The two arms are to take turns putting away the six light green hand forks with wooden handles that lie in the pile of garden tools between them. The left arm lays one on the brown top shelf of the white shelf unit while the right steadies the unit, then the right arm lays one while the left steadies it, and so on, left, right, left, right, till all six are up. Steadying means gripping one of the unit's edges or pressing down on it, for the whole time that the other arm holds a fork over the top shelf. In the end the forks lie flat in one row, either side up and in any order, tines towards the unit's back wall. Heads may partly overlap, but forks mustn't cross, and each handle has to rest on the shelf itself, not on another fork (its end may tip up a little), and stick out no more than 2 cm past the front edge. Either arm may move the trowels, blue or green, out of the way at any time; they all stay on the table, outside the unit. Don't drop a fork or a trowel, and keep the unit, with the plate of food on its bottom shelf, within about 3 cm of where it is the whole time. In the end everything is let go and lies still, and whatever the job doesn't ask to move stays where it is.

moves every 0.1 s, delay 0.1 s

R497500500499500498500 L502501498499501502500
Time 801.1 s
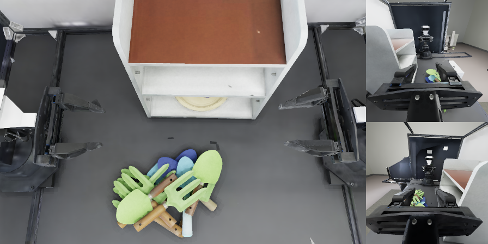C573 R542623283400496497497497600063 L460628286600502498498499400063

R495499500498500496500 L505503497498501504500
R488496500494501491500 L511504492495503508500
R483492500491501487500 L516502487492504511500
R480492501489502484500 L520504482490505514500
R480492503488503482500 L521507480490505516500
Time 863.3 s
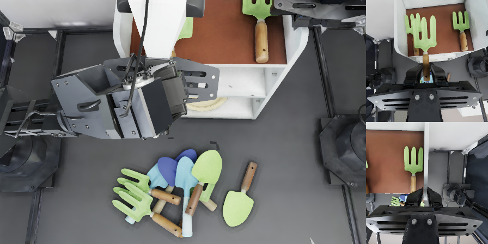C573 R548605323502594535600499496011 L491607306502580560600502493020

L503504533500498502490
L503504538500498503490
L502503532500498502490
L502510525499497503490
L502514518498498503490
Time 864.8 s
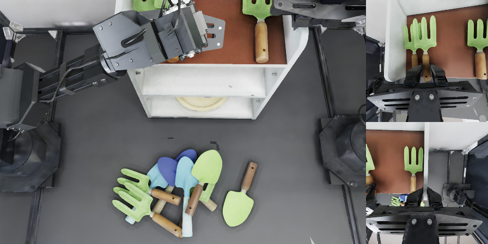C573 R548605323502594535600499496011 L492616326491582556599512499020

L500505501
L499502501
L499502501
L500502500
hold
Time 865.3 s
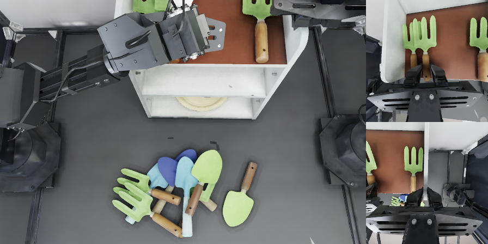C573 R548605323502594535600499496011 L492618326490582556599513500020

hold
hold
L500500500500500500514
L499499500500500500509
L500500500500500500507
hold
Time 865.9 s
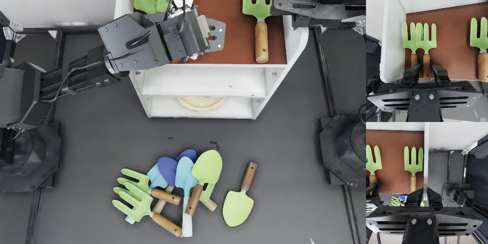C573 R548605323502594535600499496011 L492618326490582556599513500029

hold
hold
L499498501
L499497501
R500500500500500500527 L500494499
R500500500500500500527 L500490499
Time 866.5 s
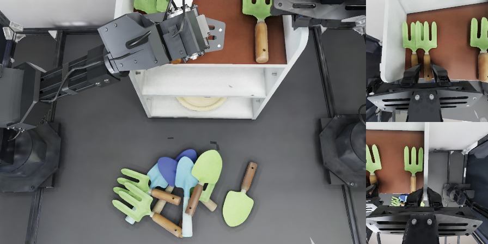C573 R548605323502594535600499496016 L491617326490582556599512501029

R500499494500500500521 L502489498500501500500
R500498487 L503489497501502499500
R499496473 L503489496502503498500
R498495463 L504488496503504497500
R499494463 L504489495502505497500
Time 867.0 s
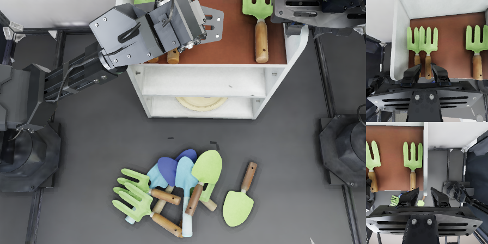C573 R547604315503594534600499495037 L491611327492581558600510500029

R497498464501497500500 L502487495501505495500
R493503463500496500500 L500485494501504494500
R491506461500495500500 L498482494500504493500
R492506471500496500500 L499488494500503496500
R488513475499494499500 L499490494499503496500
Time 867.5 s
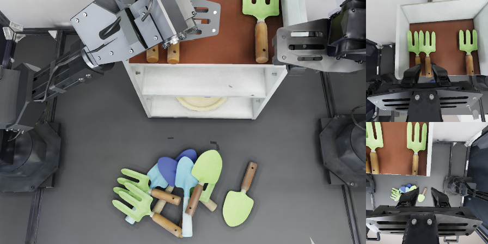C573 R545604300499594534600500501037 L491606326499581559600503496029

R482520475499493499500 L498489495497503495500
R478526472499491498500 L497487495497504494500
R483521478499493498500 L498489496498503495500
R483523481499492498500 L497490497497502495500
R480527480499491498500 L496491498497502496500
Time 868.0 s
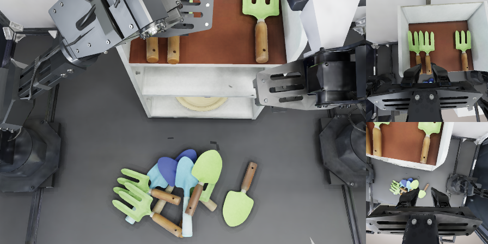C573 R537611291496595532599500512037 L490603324506583556600497493029

R476531477498489499500 L495490499496502495500
R483524482499491498500 L496491500497502496500
R483524483499491498500 L495491500497502496500
R481527481499490498500 L494491499496502496500
R477532476499488498500 L491489499495502495500
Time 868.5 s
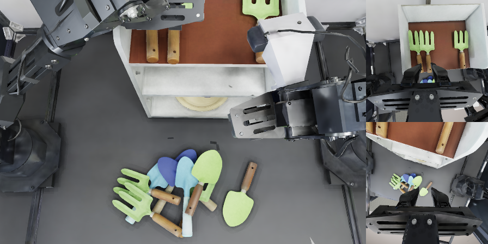C573 R528620283492595529597501525037 L488599324512585551599492491029

R484524482499490498500 L493493499496501497500
R484524482499490498500 L491496500496501499505
R481526480499490498500 L489498499495500501505
R478531476499488498500 L485497500495500502500
R485524482499491498500 L489498500496500502500
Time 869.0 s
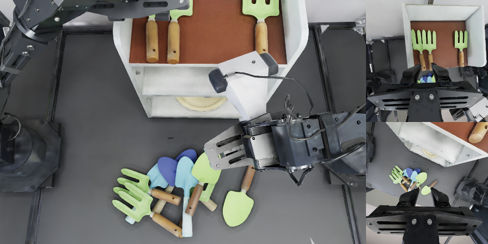C573 R520629276490596526593500537037 L484597324513588546599489492033

R485523482499491498500 L489498500496501502505
R482525481499490498500 L487499500496501503505
R478528476499488499500 L484499501496500503500
R483520481499490500500 L489501501497500502500
R483519481498491500500 L489503500497501503506
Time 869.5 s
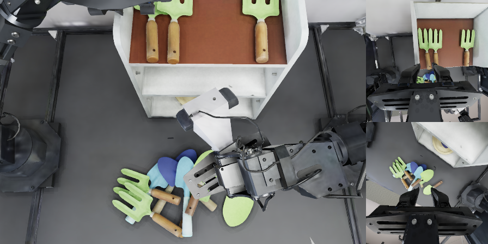C573 R511641267489597522586498551037 L477596325510591541600492495038

R480521480498490499500 L487504500497501503506
R477524476498488499500 L484504501496500504500
R483517480499491500500 L489503501497500503500
R483517480499491500500 L494508501497500503500
R480519479498490500500 L496513500497500503500
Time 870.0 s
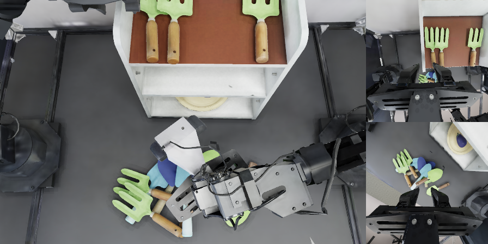C573 R504650260488597519579498561037 L471596325506592538600495496043

R477524475498488500500 L496515500497500503500
R484517481499491500500 L498511500498500502500
R483516480498491500500 L500511500498500502500
R480519478498490500500 L502512499498500502500
R478522476498489500500 L502513500498500502500
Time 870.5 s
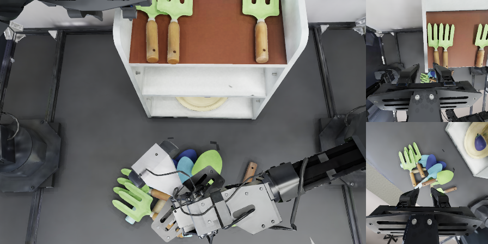C573 R494661252487598515569498572037 L469601325503594535600498497043

R484515481499491500500 L502510501
R486511482499492500500 L503509500
R486510484498492501500 L502507500499500502500
R487510484498493500500 L502508500
R489507486499494501500 L502507500
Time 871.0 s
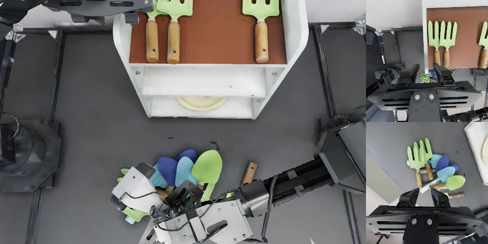C573 R487669245488598512560498580037 L469603325501594534600500497043

R492504488499495501500 L502506500
R493502489499495501500 L502505500
R496500492499497501500 L502505500
R497498493499497501500 L502504500
R496498492499497501500 L502504500
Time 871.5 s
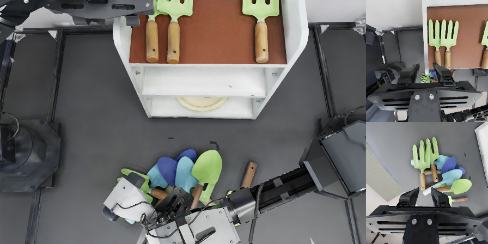C573 R484672242488599511556498583037 L469604325501594534600500497043

R495499491499496501500 L502504500499500501500
R496499492499496501500 L502505500
R497499492499497501500 L502504500
R498497494 L502504500
R499495495 L502504501
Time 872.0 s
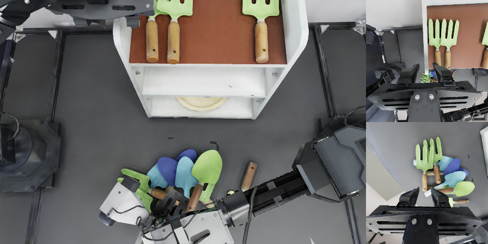C573 R483674241488599510554498584037 L469605325500594534600501497043

R500493495 L502503500
R501493495 L502503501
R500494496 L502503500
R500494496 L502503500
R500493497 L502502500
R500494498 L501502500
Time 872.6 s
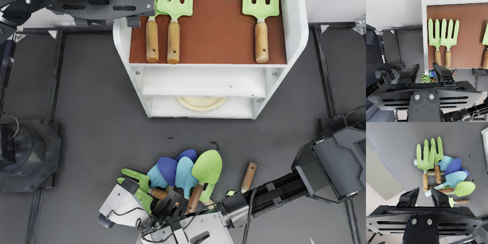C573 R483674240488599510553498585037 L469605325500594533600501497043

R500494499
R500496500
R500495500
R500495500
R500496500
R500498500
hold
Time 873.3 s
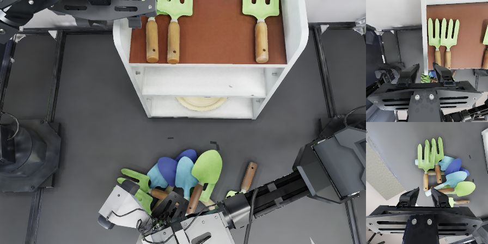C573 R483673240487599510553499585037 L469606325500594533600501497043

hold
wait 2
R500506500 L500500500
R500513500
R500527500501500501500 L500501501499500500494
R500538500 L500501501500500500494
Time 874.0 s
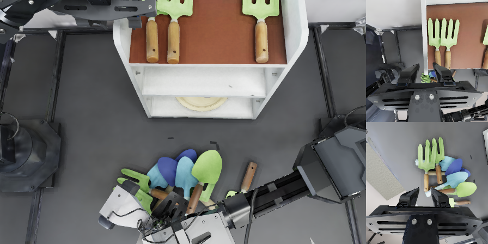C573 R482677240486599509552499585037 L470606325500594533600501497042

R500538500
R499538502 L500500501500500500495
R499543503502502499500 L499500502500500500495
R500544503502502498500 L499500502500500500493
R502540504502501498500 L500501501500501500495
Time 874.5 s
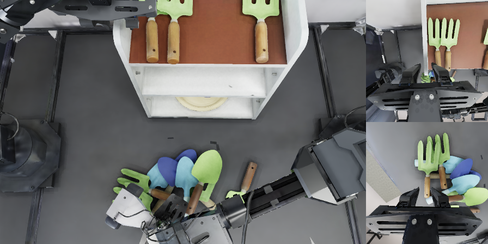C573 R481687239483598509552501585037 L469606325500594533600501497033

R503529503501501497500 L500501501500501500492
R503522504501501497500 L500500500500501500494
R503517504502501497500
R503517504502501497500
R503516504502501497500
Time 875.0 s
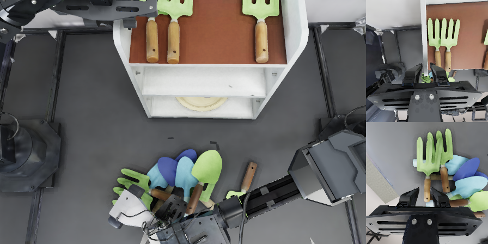C573 R481691239482598509552501585037 L470606325500594533600502497024

R503515503501501497500
R502511503501501498492 L499499500500500500493
R502507502500501499492 L500499499500500500493
R501504502500501499495
R500502502
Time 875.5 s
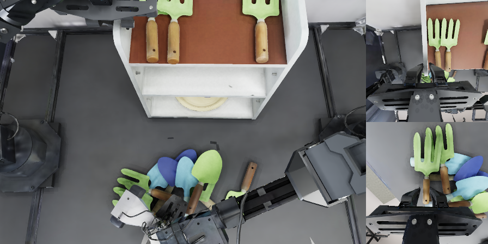C573 R482695240485598510552499585030 L470606325500594533600502497018

hold
hold
R500500500500500500470 L500499499500500499482
R500499500500500500470 L500499500500500499482
R499500501500500500480 L500499500500500499489
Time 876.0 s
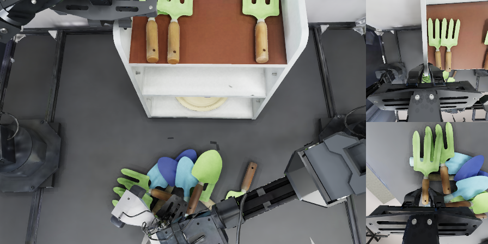C573 R482695240485598511553499585020 L469606325499594533600502497011

R500500500500500500480 L500499499500500500489
R500499500500500500480 L500499500500500499489
R499495500
R500491500
R499480500
R498472499
R497470499
R496468498499499503490
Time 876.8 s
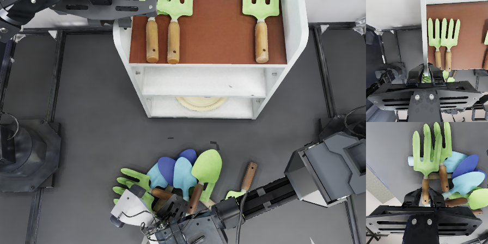C573 R483693240488599512553496585020 L469606325500594533600502497011

R496468498499499503490
R495468498499499504490
R495470499499499504490
R496473498499499504490
R497474498499499503490
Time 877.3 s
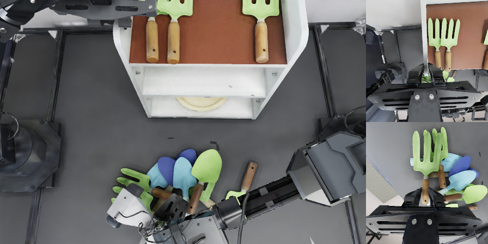C573 R483687240488599512554496584020 L469606325500594533600501497011

R497474498499499503490
R497475498499499503490
R496475498499498504490
R496478498498498504490
R496480498498499504490
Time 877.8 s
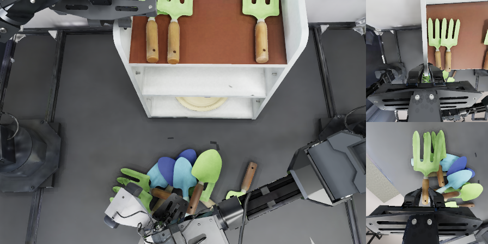C573 R483683240488599512554496584020 L470606325500594533600501497011

R496483498499499503490
R496484499499499503490
R497485499499499503490
R497486499499499503490
R497488499499499503490
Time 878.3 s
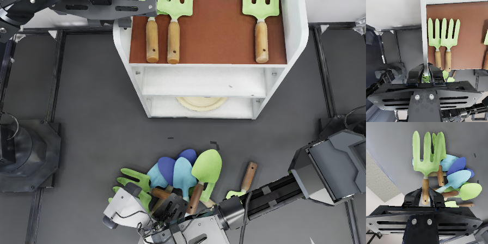C573 R482682240488599512554497584020 L470606325500594533600501497011

R498491499
R499495499
hold
hold
hold
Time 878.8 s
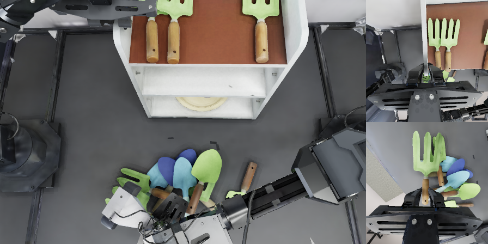C573 R482679240485598511553499585020 L469606325500594533600501497011

R503495502500502500490
R505490506500504501490
R514477512500510501490
R521468520500515501490
R526458525501519501490
R529454529501521501490
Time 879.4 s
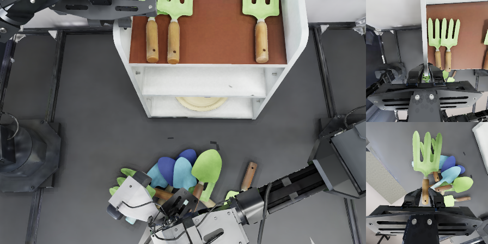C573 R487666244483598512565502576020 L470606325500594533600501497011

R531454530501521501490
R531455530502522501490
R531456529502522501490
R531457529502521500490
R531456530502521500490
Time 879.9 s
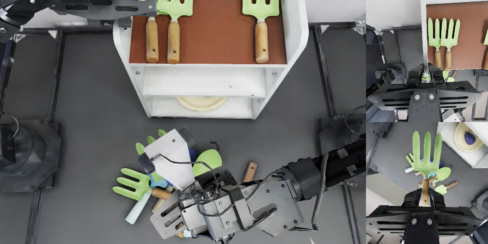C573 R500642256482597518586506551020 L470606325500594533600501497011

R531457529503522500490
R529455528503522500490
R528454527503522500490
R527456531503522500490
R526458533503522499490
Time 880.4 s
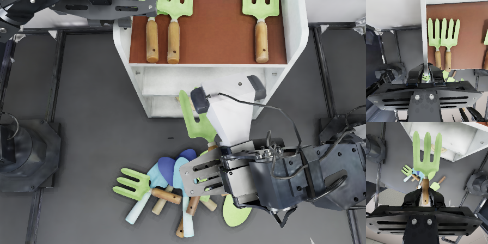C573 R514619268487596526597508522020 L469606325500594533600501497011

R520469536503517498490
R514481537502513496490
R510488537502511496490
R505496524502507496490
R502502526501505495490
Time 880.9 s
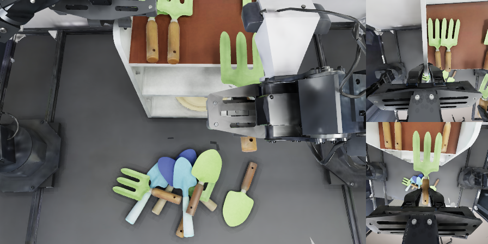C573 R522606282492595530600508503020 L470606325500594533600501497011

R499506531501503494490
R499508540500504493490
R499508531500504494490
R498509529500502494490
R497511531500501493490
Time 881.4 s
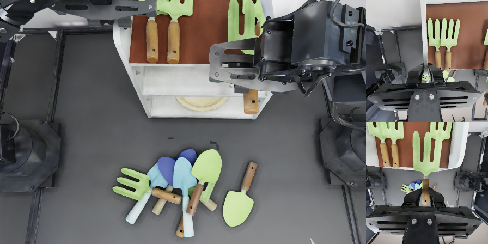C573 R524605296497595530600504498020 L470606325500594533600501497011

R496513539500502493490
R495514530500502493490
R493516530500502492490
R493516533499501492490
R493517539499502491490
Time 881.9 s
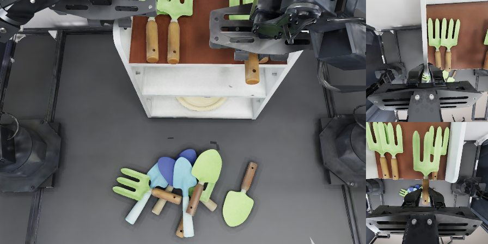C573 R525604310501595530600500498020 L470606325500594533600501497011

R494516532499503492490
R494522523499502493490
R493527517499501494490
R493530516499500494490
R495526515499500495490
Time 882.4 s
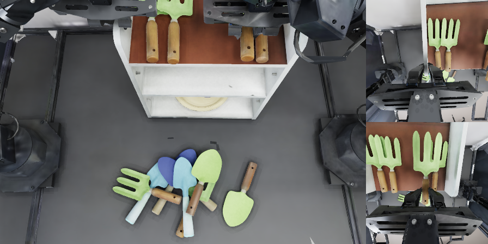C573 R524608321506595530600495496020 L470606325500594533600501497011

R497522512499500495490
R498519509499501496490
R498518506499501496490
R498518504499500496490
R497519504499500496490
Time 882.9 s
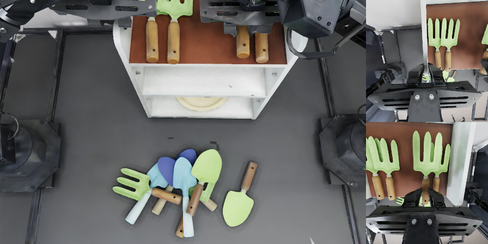C573 R524612325507595530600494496020 L470606325500594533600501497011

R497520503499501497490
R498518503499501497490
R498515502499501497490
R498513501499501496490
R498512501499501496490
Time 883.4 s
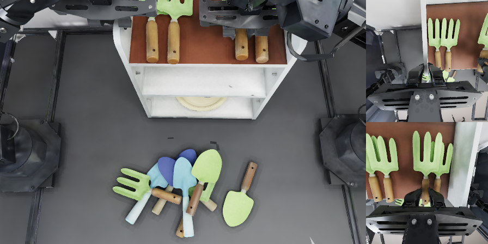C573 R524615325506595530600494497020 L470606325500594533600501497011

R498512501499501496490
R498512501499501496490
R498510501499501497490
R497509501499501497490
R498507501
R499503501
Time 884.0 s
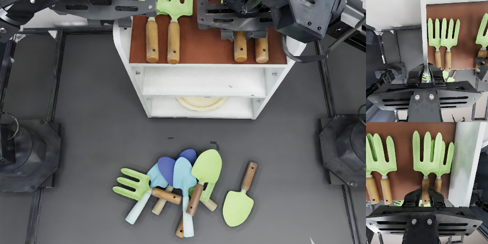C573 R524617326510595529600491496020 L470606325500594533600501497011

hold
hold
hold
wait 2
R500500500500500500514
R500499500501500501509
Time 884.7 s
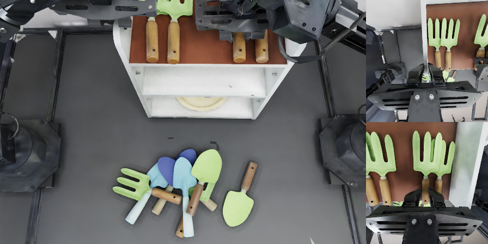C573 R524618326510595529599491496021 L470606325500594533600501497011

R500499499501500501507
hold
hold
hold
hold
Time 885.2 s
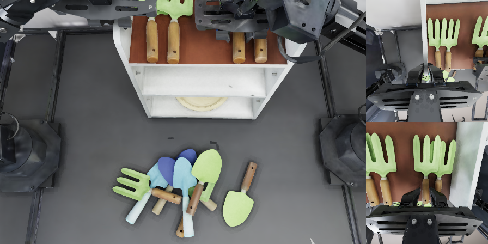C573 R523618326510595529599491495029 L470606325500594533600501497011

R501497499
R501497500 L499500500500500500527
R500498500 L500500500500500500527
R500497499 L500500493499500501521
R500497499 L501503485
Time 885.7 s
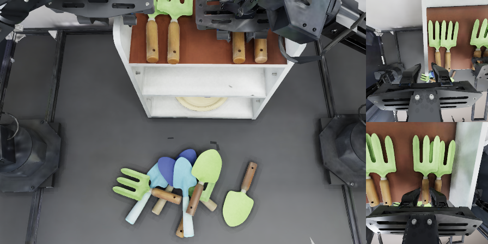C573 R524618326510595530599491495029 L469605326501594534600500497035

R499496499 L502501472
R499497498 L502499461
R499497499 L501499461
R499498499 L501500460499506501500
R499498499 L501503460499510501500
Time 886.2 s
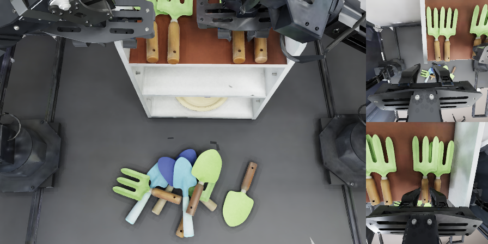C573 R524616326510595530600492495029 L469603312502594534600500494037

R499499500 L501505463499511501500
R499497500 L502510470498515502500
R498497499 L503514476498518502500
R498497499 L503517482498522503500
R498498499 L504518485498523503500
